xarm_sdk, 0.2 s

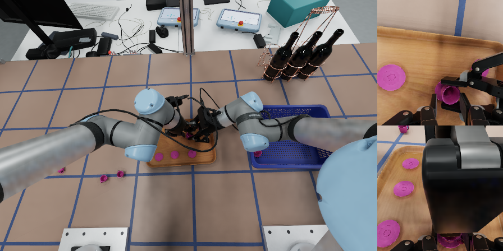R 481 6 20, -10 73 -68, 99 14 0, 35. L 477 17 47, 4 -29 -96, 13 -95 29, 34. Camera 225 -13 697, 41 3 -91, -2 -100 -5
right.set_servo_cartesian([481.0, 5.7, 20.5, -179.9, -47.4, 98.0])
right.set_gripper_position(339)
left.set_servo_cartesian([477.2, 17.5, 46.6, 162.8, -0.2, 8.1])
left.set_gripper_position(325)

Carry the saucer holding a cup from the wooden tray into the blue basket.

right.set_servo_cartesian([480.2, 5.7, 23.3, -179.8, -47.4, 97.9])
right.set_gripper_position(248)
left.set_servo_cartesian([475.5, 23.5, 52.8, 162.8, -0.2, 8.3])
left.set_gripper_position(375)
